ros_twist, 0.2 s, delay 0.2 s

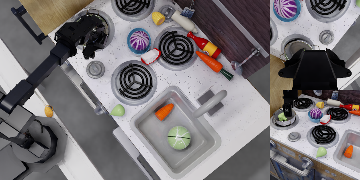R 285 108 110, -2 7 -100, -85 -53 -2, 52. Camera 191 -192 1027, 11 14 -98, 79 -61 0

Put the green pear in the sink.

twist: {linear: {x: -0.062, y: -0.193, z: -0.045}, angular: {x: 0.00, y: -0.03, z: 0.92}}
gripper: {position: 0.052}
